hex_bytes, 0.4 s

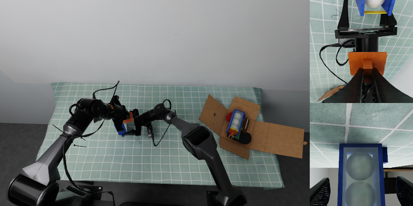R -149 857 348, -85 51 -12, 15 1 -99, 78. L -119 681 323, 37 90 24, -20 -17 96, 9. Camera 911, 0 87 50, 100 0 0

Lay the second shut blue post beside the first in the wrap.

7FF80489080080080036F800800800800800800FFF
